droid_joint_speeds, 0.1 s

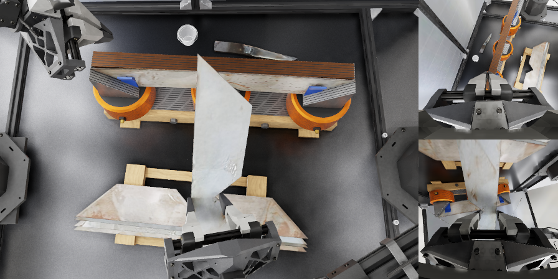R joints 29 26 -15 -52 95 -61, -76 -12 238, 78 25 -58, -15 97 21, 44. L joints 38 -22 29 -16 44 31, 197 149 265, 24 -62 -75, -96 -27 -8, 0. Camera -129 -23 805, 26 1 -97, -1 -100 -1

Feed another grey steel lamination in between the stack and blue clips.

[-0.01, 0.03, 0.12, -0.25, 0.12, 0.74, 0.54, 0.00, 0.00, 0.00, 0.00, 0.00, 0.00, 1.00]
